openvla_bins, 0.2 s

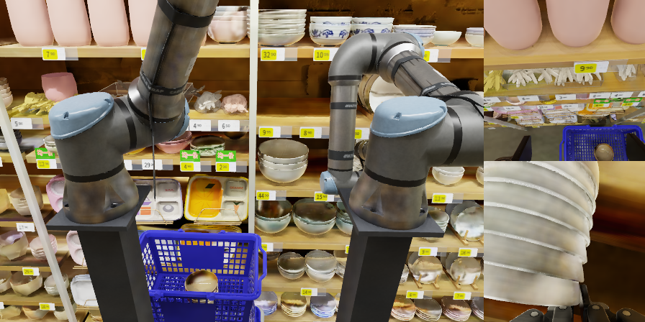R 454 -46 1270, 7 -6 100, -97 22 8, 10. L -351 -453 845, -1 57 82, 100 5 -3, 87. Camera 399, 0 -90 -44

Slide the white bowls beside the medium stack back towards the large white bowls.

119 128 129 128 128 128 0 128 128 128 128 128 128 255
